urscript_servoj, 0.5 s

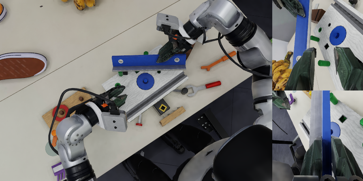R joints -87 -52 40 26 58 84 59, 322 -75 172, 7 76 -64, 63 -53 -57, 10. L joints -52 58 -28 15 -24 -39 -69, 301 65 173, 9 -91 -39, -56 28 -78, 25. Camera 164 128 771, 20 -15 -97, -59 -81 1
servoj([-1.5159, -0.9145, 0.6926, 0.4553, 1.0195, 1.4633, 1.0298]) # right
rq_move(224) # right
servoj([-0.9073, 1.0205, -0.4972, 0.2535, -0.4265, -0.6762, -1.1964]) # left
rq_move(177) # left

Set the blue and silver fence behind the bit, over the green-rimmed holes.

servoj([-1.5347, -0.8956, 0.7078, 0.4186, 1.1942, 1.4676, 0.9142]) # right
rq_move(255) # right
servoj([-0.9259, 1.0157, -0.4937, 0.2791, -0.4442, -0.6916, -1.2121]) # left
rq_move(180) # left
